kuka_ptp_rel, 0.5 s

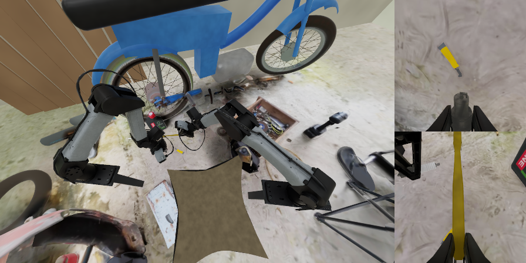R joints 48 175 119 1 -40 -42, 314 105 244, -18 76 -63, 97 22 -1, 10. L joints -39 153 43 34 5 109, 215 207 194, 14 -22 -97, -50 82 -26, 19. Camera -43 -76 937, 49 9 -87, 10 -99 -5

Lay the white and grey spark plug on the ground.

R: GRIP(0.0)
L: PTP_REL {A1 0.46, A2 -0.83, A3 0.83, A4 -0.77, A5 0.40, A6 0.50}
L: GRIP(0.0)
